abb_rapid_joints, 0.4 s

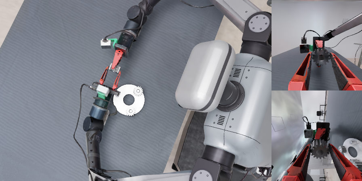R joints 11 141 -85 91 -32 -32, 422 -26 179, 2 100 0, 0 0 -100, 42. L joints -6 152 -97 -107 47 139, 424 -8 180, -1 -96 27, -100 2 0, 42. Camera 237 226 1376, 6 -16 -98, -93 -37 0
T_ROB_R: MoveAbsJ [11.4,140.8,-85.0,91.1,-32.2,-32.0], vmax, fine, tool0;
T_ROB_R: g_MoveTo 42.0;
T_ROB_L: MoveAbsJ [-6.3,152.2,-97.3,-106.7,46.9,138.9], vmax, fine, tool0;
T_ROB_L: g_MoveTo 42.0;

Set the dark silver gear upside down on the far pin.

T_ROB_R: g_MoveTo 60.0;
T_ROB_L: g_MoveTo 0.0;
